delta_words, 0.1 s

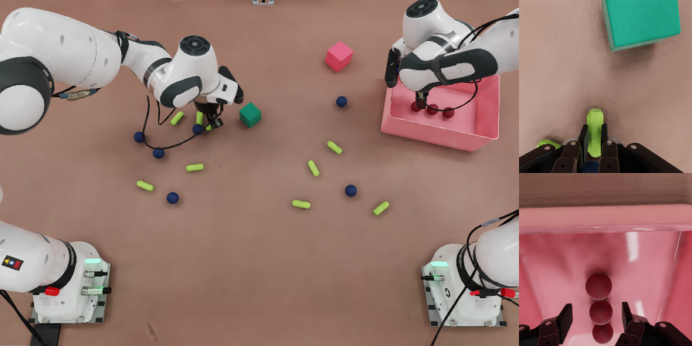R 504 960 618, 38 92 -10, 24 1 97, 58. L -155 1011 561, 0 100 -2, 50 -2 -87, 17. Camera 1032, 0 93 36, 100 0 0

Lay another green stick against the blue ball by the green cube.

R open 1 L left 2 up 6 away 4 tipaway 2 cw 1 close 17
